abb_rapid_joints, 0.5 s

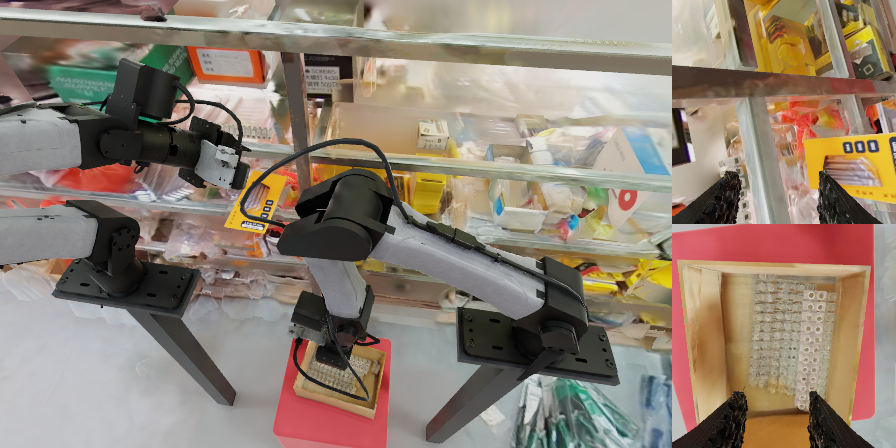R joints 82 163 58 26 0 -1, 46 -8 412, 3 17 -98, 99 -12 1, 33. L joints -19 45 17 -14 17 89, 220 179 794, 57 -52 -64, -64 21 -74, 40. Camera -243 -64 1243, 61 10 -78, 16 -99 0
T_ROB_R: MoveAbsJ [81.9,163.5,57.5,26.3,-0.4,-0.9], vmax, fine, tool0;
T_ROB_R: g_MoveTo 32.9;
T_ROB_L: MoveAbsJ [-18.7,44.5,16.8,-14.3,17.2,89.3], vmax, fine, tool0;
T_ROB_L: g_MoveTo 40.2;

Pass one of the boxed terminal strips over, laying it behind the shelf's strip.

T_ROB_R: MoveAbsJ [82.6,167.6,59.6,26.5,-1.0,-0.5], vmax, fine, tool0;
T_ROB_R: g_MoveTo 32.4;
T_ROB_L: g_MoveTo 40.5;
